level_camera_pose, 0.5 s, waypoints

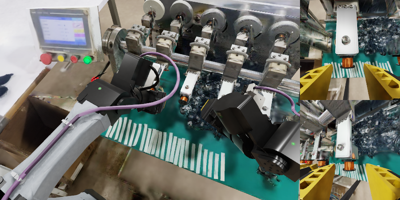R 147 523 273, -10 68 73, 81 48 -34, 62. L -51 534 349, 24 80 55, 92 0 -40, 63. Camera 754, -7 85 53, 100 9 0
R537631318490568573581548466062 L487633337524580555592500460063

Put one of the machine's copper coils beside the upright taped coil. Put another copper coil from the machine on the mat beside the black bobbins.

R536631318490568573580549466062 L488631338525578557592499461062
